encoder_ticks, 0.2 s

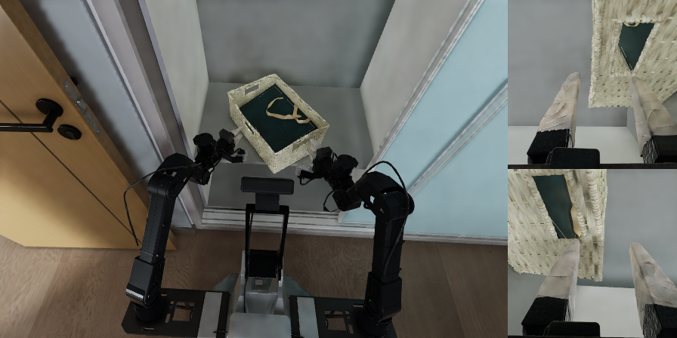R joints 20 107 -45 -74 4 -92, 491 -158 671, 91 40 -11, 13 -2 99, 37. L joints -19 122 -72 -65 -16 94, 562 108 649, 82 -57 -5, -5 3 -100, 37. Camera -142 21 1478, 54 2 -84, 5 -100 1
2271,3262,1530,1203,2089,998,37,1836,3438,1227,1314,1860,3114,37

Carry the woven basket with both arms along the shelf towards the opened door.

2282,3272,1518,1213,2080,966,37,1836,3438,1227,1314,1860,3114,37
